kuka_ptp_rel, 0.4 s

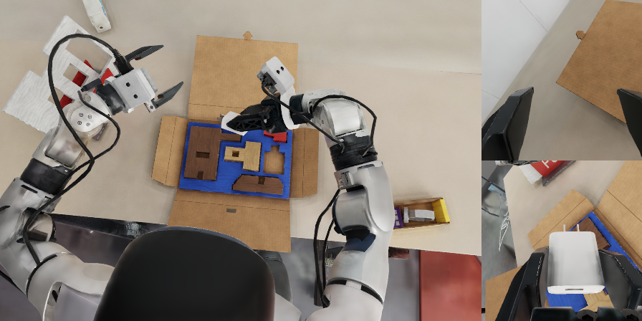R joints -73 -27 35 39 46 57 60, 331 32 107, -10 86 -49, 75 -26 -61, 40. L joints -31 64 -20 0 -24 0 -25, 390 171 147, 80 -55 -24, -57 -55 -62, 66. Camera 83 -21 684, 29 6 -96, 19 -98 0

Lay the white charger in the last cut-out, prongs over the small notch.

R: GRIP(29.9)
L: PTP_REL {A1 1.90, A2 3.28, A3 3.95, A4 -7.19, A5 -5.24, A6 22.29, A7 11.51}
L: GRIP(66.8)
